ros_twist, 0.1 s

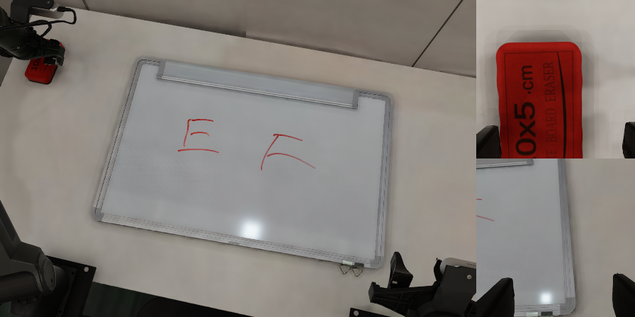R 141 -300 242, 75 5 -66, 4 -100 -4, 57. L 472 491 45, 25 -2 -97, 0 -100 2, 75. Camera 6 -56 923, 34 7 -94, 21 -98 0

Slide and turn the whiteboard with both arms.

right_twist: {linear: {x: 0.149, y: -0.005, z: -0.212}, angular: {x: -0.10, y: 1.20, z: -0.02}}
right_gripper: {position: 0.056}
left_twist: {linear: {x: -0.038, y: -0.273, z: 0.013}, angular: {x: -0.02, y: 0.37, z: 0.07}}
left_gripper: {position: 0.075}
